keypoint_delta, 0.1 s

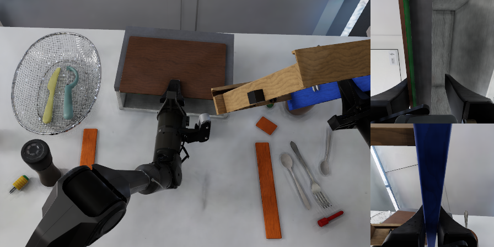R 302 547 395, -36 -6 93, 90 24 36, 12. L -4 773 516, 9 4 100, 0 100 -4, 46. Camera 861, 2 87 48, 100 -3 0

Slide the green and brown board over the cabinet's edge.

R500492499512498504490492496 L498515476499519493500510503
